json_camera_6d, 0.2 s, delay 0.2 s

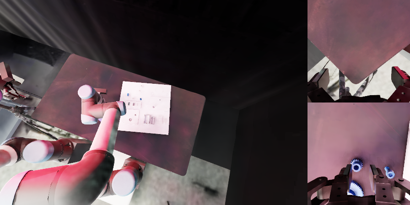R -345 34 952, -1 31 95, 100 9 -2, 25. L -725 -64 730, 0 30 95, 51 82 -26, 85. Camera 976, 0 -30 -95
{"right": {"position": [-0.345, 0.034, 0.952], "rotation": [0.090, -0.946, 0.310, 0.996, 0.088, -0.021], "gripper": 0.025}, "left": {"position": [-0.725, -0.064, 0.730], "rotation": [0.857, -0.490, 0.159, 0.515, 0.818, -0.256], "gripper": 0.085}}

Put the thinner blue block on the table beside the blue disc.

{"right": {"position": [-0.234, -0.048, 0.965], "rotation": [0.092, -0.948, 0.305, 0.996, 0.090, -0.020], "gripper": 0.025}, "left": {"position": [-0.725, -0.064, 0.730], "rotation": [0.857, -0.490, 0.160, 0.515, 0.818, -0.255], "gripper": 0.085}}
